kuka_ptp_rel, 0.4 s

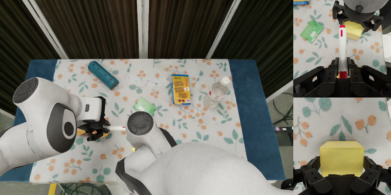R joints 38 7 -2 -154 0 161 100, 333 -14 48, 0 0 -100, -94 33 0, 85. L joints -17 -17 5 -157 -30 141 57, 377 121 177, 0 -35 -94, -100 1 0, 16. Camera 188 -31 876, 40 0 -92, 0 -100 0

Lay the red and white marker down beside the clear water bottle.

R: PTP_REL {A1 -0.04, A2 -3.29, A3 -0.11, A4 -0.24, A5 0.01, A6 -2.97, A7 -0.21}
L: PTP_REL {A1 -0.20, A2 0.55, A3 -0.98, A4 0.49, A5 -0.04, A6 0.46, A7 -1.53}
L: GRIP(0.0)
